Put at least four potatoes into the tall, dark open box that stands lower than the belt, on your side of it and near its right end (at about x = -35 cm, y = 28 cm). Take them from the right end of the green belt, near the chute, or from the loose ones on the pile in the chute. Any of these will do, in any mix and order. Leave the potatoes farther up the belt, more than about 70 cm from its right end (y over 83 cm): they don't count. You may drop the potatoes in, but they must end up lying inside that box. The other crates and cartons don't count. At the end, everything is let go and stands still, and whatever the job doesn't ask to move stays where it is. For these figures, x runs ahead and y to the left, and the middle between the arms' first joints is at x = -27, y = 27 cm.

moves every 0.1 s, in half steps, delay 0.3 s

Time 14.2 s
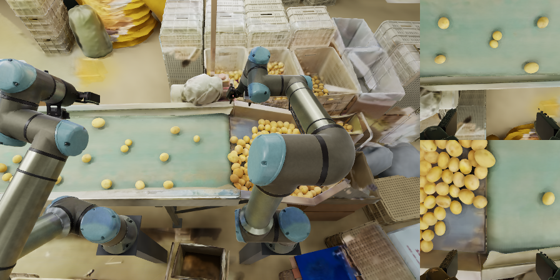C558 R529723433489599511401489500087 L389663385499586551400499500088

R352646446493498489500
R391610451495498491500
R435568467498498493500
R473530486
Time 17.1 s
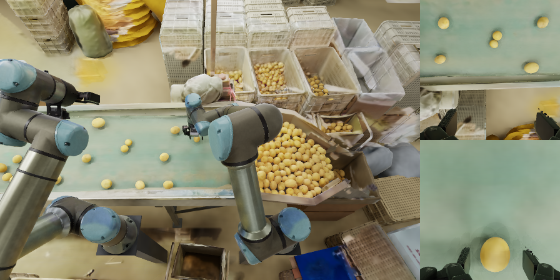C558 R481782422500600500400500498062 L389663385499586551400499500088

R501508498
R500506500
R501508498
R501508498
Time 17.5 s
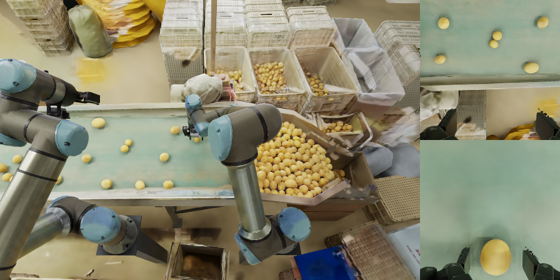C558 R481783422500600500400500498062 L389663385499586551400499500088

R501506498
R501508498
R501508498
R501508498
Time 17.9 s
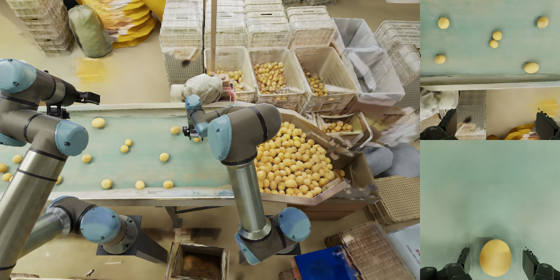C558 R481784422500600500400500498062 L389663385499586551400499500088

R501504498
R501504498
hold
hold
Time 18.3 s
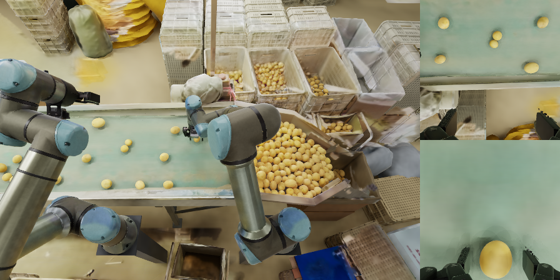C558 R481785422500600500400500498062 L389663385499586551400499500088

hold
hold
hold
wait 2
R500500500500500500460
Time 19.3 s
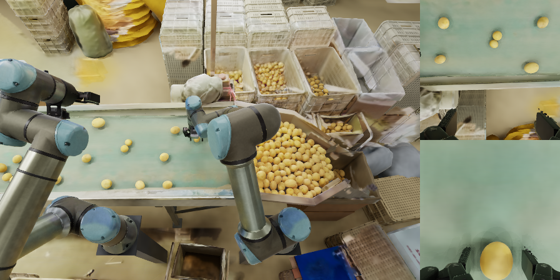C558 R481786422500600500400500498052 L389663385499586551400499500088

R500474500500500500464
R500464500500500500464
R500462503
R499462504
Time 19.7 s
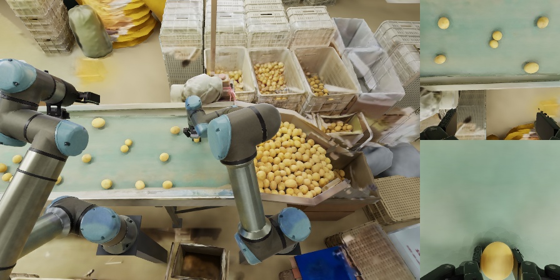C558 R481785422500600500400500498036 L389663385499586551400499500088

R499462504
R498466503
R498478503
R498488503
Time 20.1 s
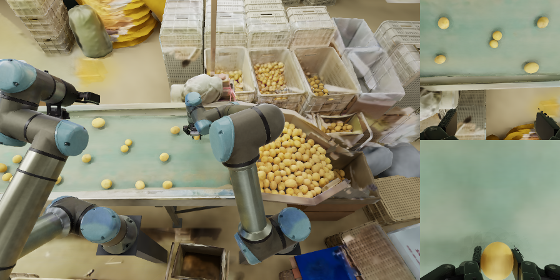C558 R482779421500600499400500498036 L389663385499586551400499500088

R498494503
R499496502
R498496503
R499496502
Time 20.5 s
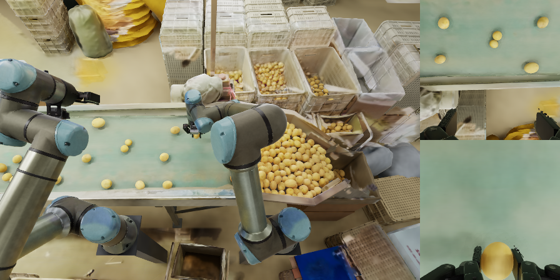C558 R481776422500600500400500498036 L389663385499586551400499500088

R499496502
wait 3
R493498489
R475494460500502500490
R452486415500504500490
R434480367500506500490
R425476325500508500490
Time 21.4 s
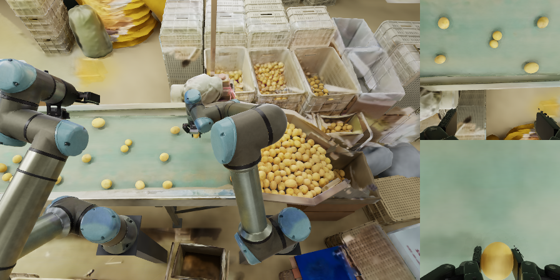C558 R481775421500600500400500499036 L389663385499586551400499500088

R427474288500510500490
R435474257500512500490
R455476235500512500490
R481480222500512500490
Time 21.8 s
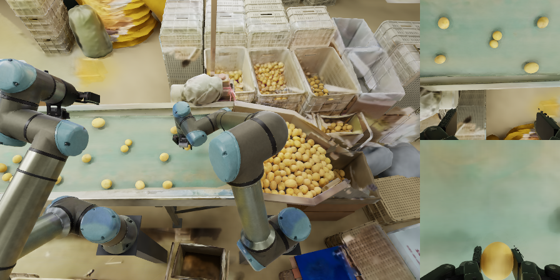C558 R469771396500600500400500503036 L389663385499586551400499500088

R512484218500512500490
R540488224500512500490
R569496239499512502490
R589500265499512502490
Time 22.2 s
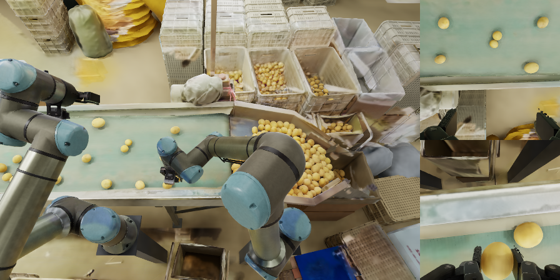C558 R462767347500600500401500510036 L389663385499586551400499500088

R604506292500512500490
R609508324500512500490
R608512358500510500490
R596512392500508500490
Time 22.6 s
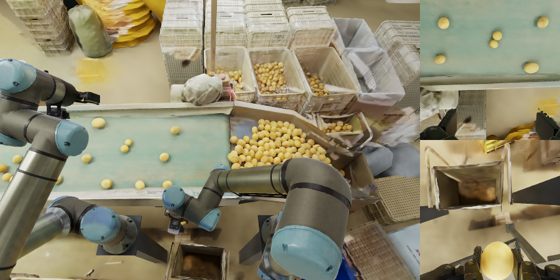C558 R474766301500600499402500518036 L389663385499586551400499500088

R575512424
R547508456
R522504482
R506500495
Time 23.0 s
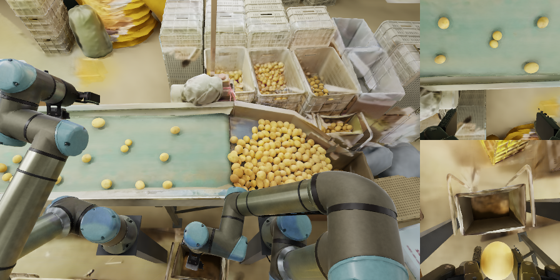C558 R493768276500600500403500524036 L389663385499586551400499500088

hold
hold
hold
hold
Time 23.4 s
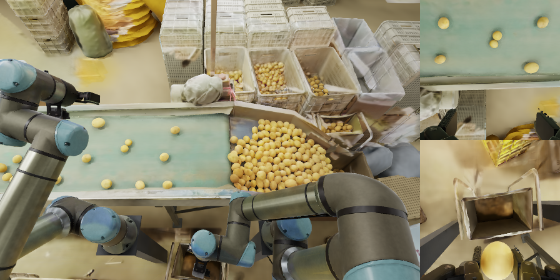C558 R497768272500600500403500524036 L389663385499586551400499500088

R502500501500502500535
R500500500500502500535
R500500500500500500535
R500500500500500500526
R499500502500500500513
hold
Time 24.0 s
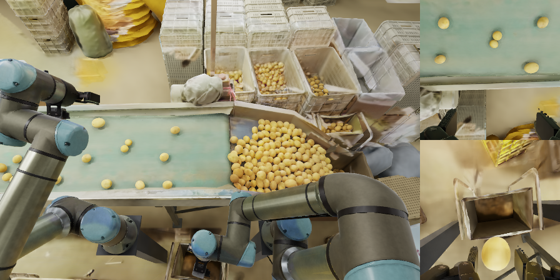C558 R497768272500600500403500525051 L389663385499586551400499500088

hold
hold
hold
hold
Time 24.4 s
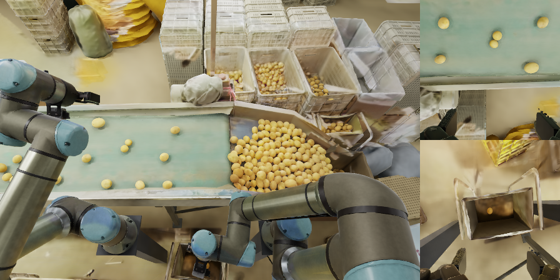C558 R497768272500600500403500525071 L389663385499586551400499500088

R491498505
R462492523500502500500
R421486553500506500500
R383484589500508500500
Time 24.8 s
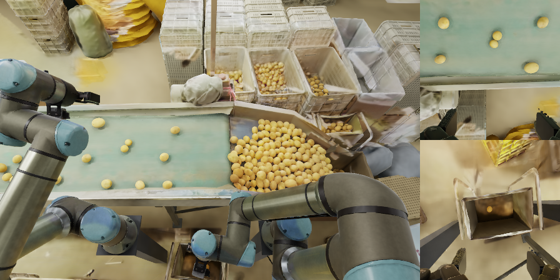C558 R497768272500600500403500525071 L389663385499586551400499500088

R357484625500510500500
R342488661500512500500
R339492694500514500500
R347502726500516500500
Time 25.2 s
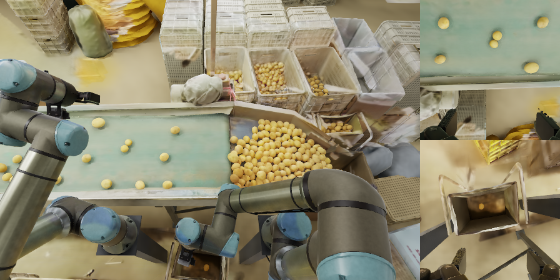C558 R482766283500600500404500528071 L389663385499586551400499500088

R364512749500516500500
R388522765500516500500
R418530765500514500500
R448534756500512500500
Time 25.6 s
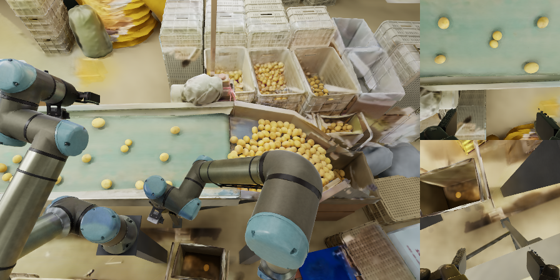C558 R453765320500600500407500537071 L389663385499586551400499500088

R473538733500512500500
R492536696500510500500
R503530649498508499500
R506520591
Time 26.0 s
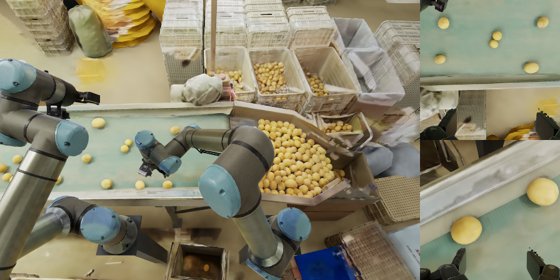C558 R438770367499600500411499545071 L389663385499586551400499500088

R503510538
R501504508
hold
hold
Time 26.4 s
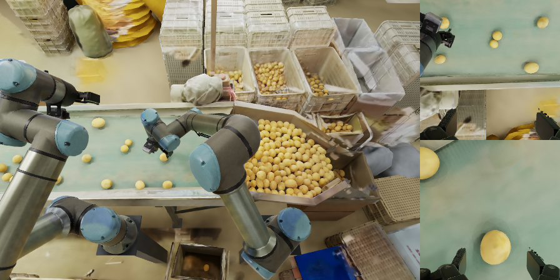C558 R438775392500600500413500549071 L389663385499586551400499500088

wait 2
R501510498
R501520498
R501526498
R501526498
R501522498
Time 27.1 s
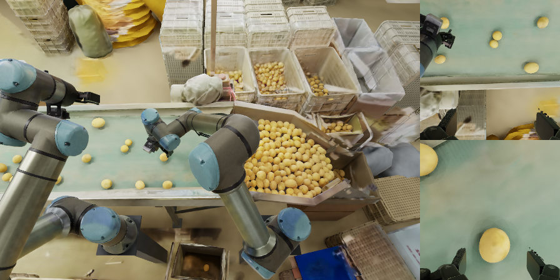C558 R438776393500600499413500549071 L389663385499586551400499500088

R501518498
R501516498
R501516498
R501516498
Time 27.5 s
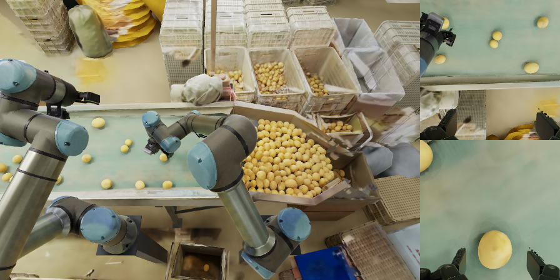C558 R438780393500600500413500549071 L389663385499586551400499500088

R501514498
R501514498
R501512498
R501512498
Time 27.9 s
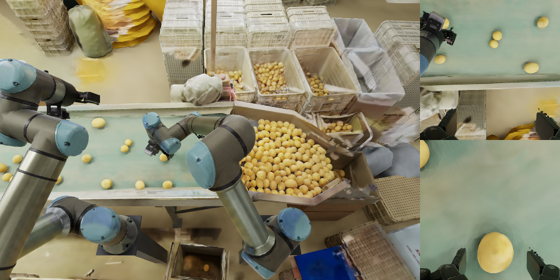C558 R438782393500600500413500549071 L389663385499586551400499500088

R501510498
R501510498
R501508498
R501508498
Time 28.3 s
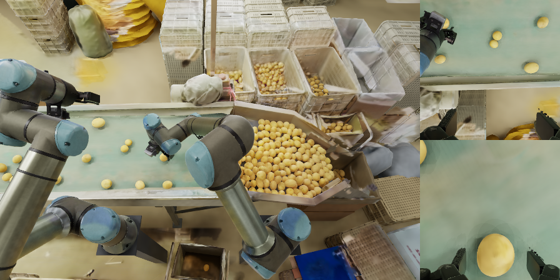C558 R438784393500600500413500549071 L389663385499586551400499500088

R501508498
R501508498
R501506498
R501506498
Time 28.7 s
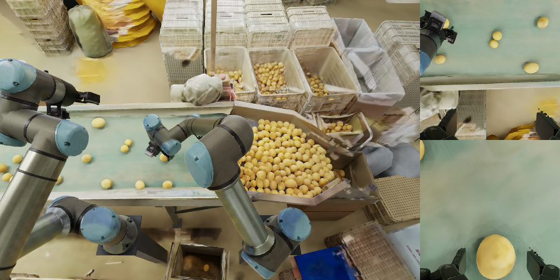C558 R438785393500600500413500549071 L389663385499586551400499500088

R501508498
R501508498
R501508498
R501506498
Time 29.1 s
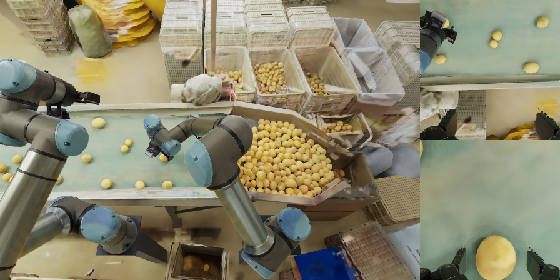C558 R438786393500600500413500549071 L389663385499586551400499500088

R501508498
R501506498
R501504498
hold
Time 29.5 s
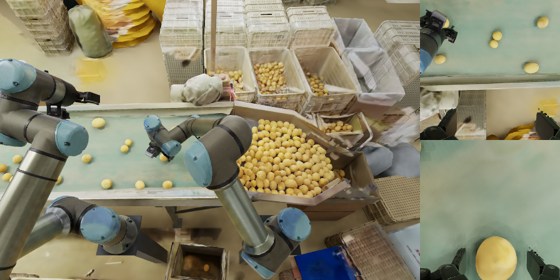C558 R438787393500600500413500549071 L389663385499586551400499500088

hold
R501500498500500500460
R501500498500500500460
R500498500500500500460
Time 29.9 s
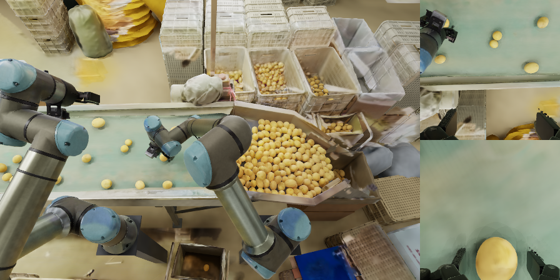C558 R438788393500600499413500549071 L389663385499586551400499500088

R500498500502500501460
R500486500502500501460
R499474502502500501460
R499464502500500500460
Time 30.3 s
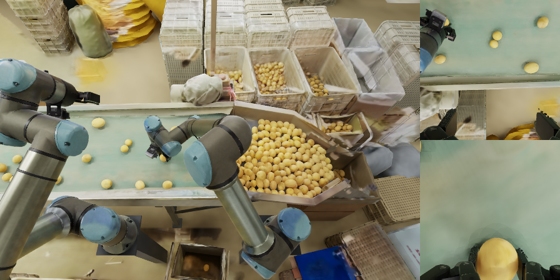C558 R438788393500600499413500549043 L389663385499586551400499500088

R499464502
R499462502
R499464502
R497464500
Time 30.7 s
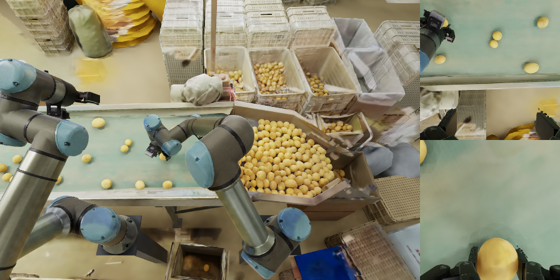C558 R439784393500600500413500549043 L389663385499586551400499500088

R499466502
R499478502
R499490502
hold
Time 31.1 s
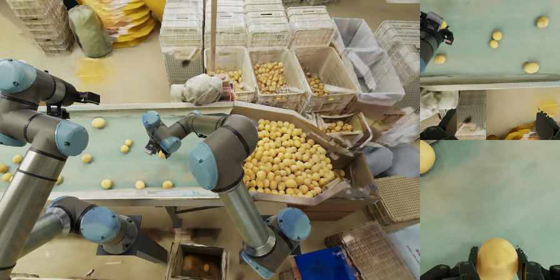C558 R439778393500600500413500549043 L389663385499586551400499500088

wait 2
R497496485
R493488441500498500490
R492478377500494500490
R498468314500490500490
R515464263500488500490
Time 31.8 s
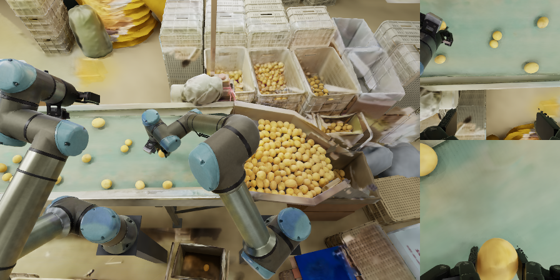C558 R438776391500600500413500549043 L389663385499586551400499500088

R540464230500486500490
R572470212500486500490
R605476212500484500490
R636486224500484500490
